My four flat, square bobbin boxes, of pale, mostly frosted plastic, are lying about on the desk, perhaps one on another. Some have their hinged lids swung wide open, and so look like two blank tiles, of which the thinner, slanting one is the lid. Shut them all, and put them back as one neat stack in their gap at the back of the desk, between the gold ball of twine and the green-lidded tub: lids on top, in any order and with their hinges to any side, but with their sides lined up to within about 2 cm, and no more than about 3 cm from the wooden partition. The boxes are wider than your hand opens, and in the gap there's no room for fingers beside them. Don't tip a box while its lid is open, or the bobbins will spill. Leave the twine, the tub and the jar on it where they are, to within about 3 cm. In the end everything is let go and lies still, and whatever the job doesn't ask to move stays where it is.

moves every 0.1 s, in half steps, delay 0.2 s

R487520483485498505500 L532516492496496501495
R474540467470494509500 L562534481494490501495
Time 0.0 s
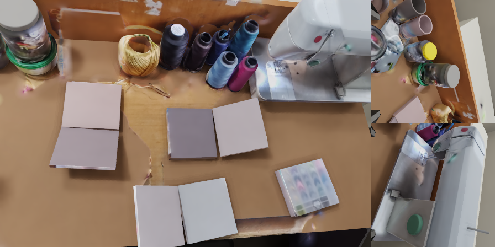C566 R651626317464559572590502544107e645610202 L410626298532558574592499461107e450605194

R460556452455490510500 L597552471490486500488
R454568443447488513500 L614560466487484502490
R450572442447488515500 L625560464487486502486
R452574440445490514500 L625560464487486502491
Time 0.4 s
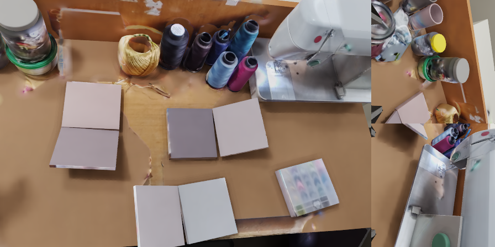C566 R645635309456572554587520545107e651607204 L424634294524563574595498470098e460610187

R452572440445488514500 L625560464487484502487
R452572442445488514500 L626562464488484500490
R454572441445490514500 L628562464488486500489e573482446
R454570443447490515500 L628560464488486500493e561474446
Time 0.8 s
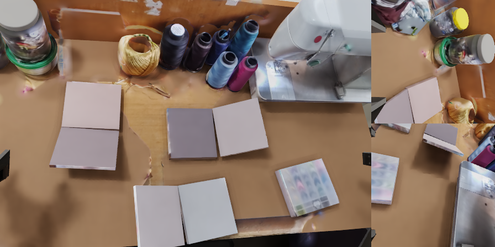C566 R635650296444581518580547537107e660601213 L448647287513570570599499483082e478612177

R472556454456492508500 L629562462488486500500
R482544466464494506500 L629562462488484500500
R491524484483496503500 L607548471490488498500e543480473
R501508496 L584536477492494497500e514484480
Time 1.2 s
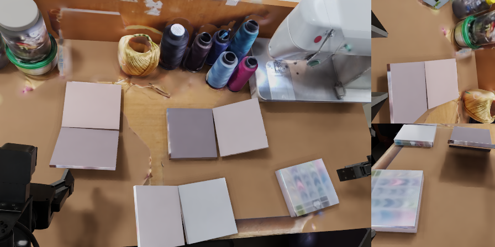C566 R626663285436575486572565523107e666595225 L471659280501576565600501497074e493609168

L539518487
L517508495
hold
hold
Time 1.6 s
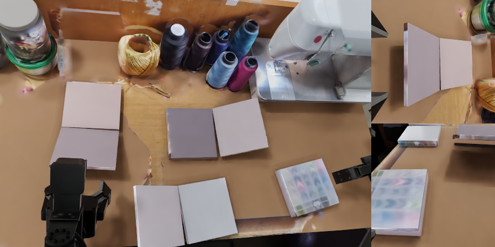C566 R625665284436574482571567521107e667594228 L484665276499579562600500501074e498606165

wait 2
R498528498 L501522518
R497554495 L502544535
R490556490 L502548545
R485548491 L502546547e463530544
R477526492e493506505 L499514540e453524536
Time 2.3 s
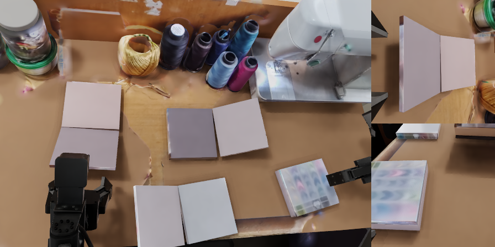C566 R625672283436575482572567521107e666596228 L485671280499579561600500501074e497609168

R469510492e496504501 L496482532
R467502492 L500458533
R453498489 L499448536
R451496489 L499440551e468526555
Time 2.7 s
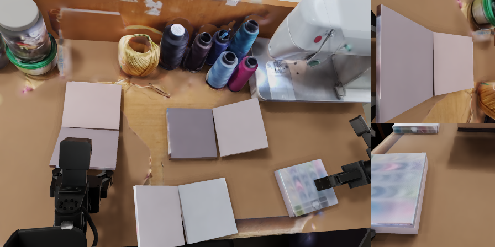C566 R620677281436575482572566520107e664598228 L485673287499579561600500501074e492614176

R453496489 L499438561e464530573
R455498490e487512496 L492444580
R455498490e490510498 L495456595
R486474497 L497472603
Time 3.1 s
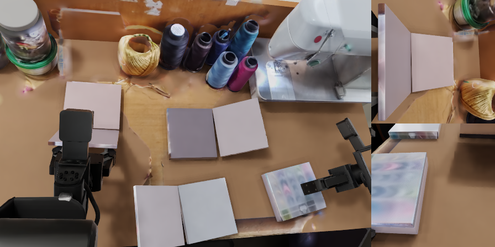C566 R611677279436575482572567521107e660602226 L485663297499580560600500501074e488619187

R506446503 L499486606
R507444520504502499500e534464514 L499492597
R498456524507504497500e524474514 L500492591
R471472548514506499500 L497506581496498499500e480494586
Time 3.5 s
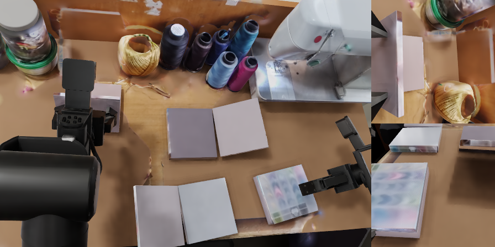C566 R607670278435574482571568520107e661601226 L484659316499579561600500501074e486624209

R451482570522510500500 L497522573494498499500e478490577
R423478590530512503500 L488536587492498501500
R414476602534514502500e464532520 L496546601490498500500
R410472606536514503500e471520525 L498534587492500501500
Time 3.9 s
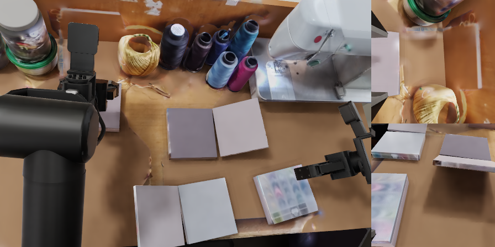C566 R601665289436576494573564524107e659603228 L484662333499581559600500502074e484623226

R417480597533512500500 L503524564e482474566
R427482576526508503500 L500512535e478484533
R443482559520506504500 L492504509
R470490531510502500500e494502513
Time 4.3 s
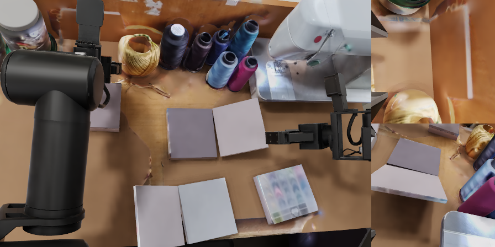C566 R584661310436574519576557531107e652609232 L484669348499584555600500502074e482618241

R488494508e507494507
hold
hold
hold
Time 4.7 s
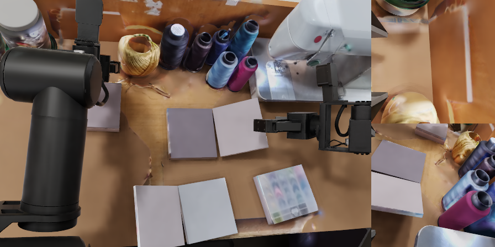C566 R579659315436573525576556533107e649610234 L483670348499584555600500502074e481618242

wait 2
R478518500 L500526502
R458540496 L499554504498498500500
R445546488 L500560490
R449542491500500502500 L503546484
R458510494 L507526471500506500500e472504473
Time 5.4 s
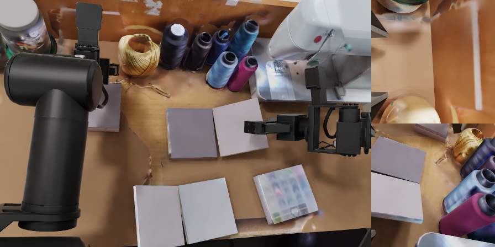C566 R574665315437573526577555533107e646612234 L483676349498584555600500503074e480618241

R467480494 L510512455498512500500e459504460
R468456498 L504504446500514502500
R467444500 L507506440498514500500
R453440500 L501508437498508500500
